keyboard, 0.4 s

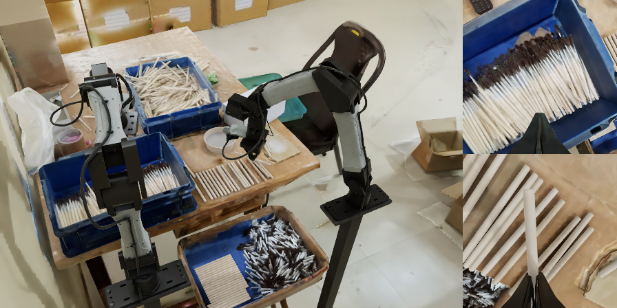R 69 914 1007, -6 100 5, 38 -2 92, 5. L -293 710 857, 0 91 40, 100 0 -1, 0. Camera 981, 0 67 74, 100 0 0

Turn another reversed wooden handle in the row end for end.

R> a40 f1 s12 k1 e16 j2 x5
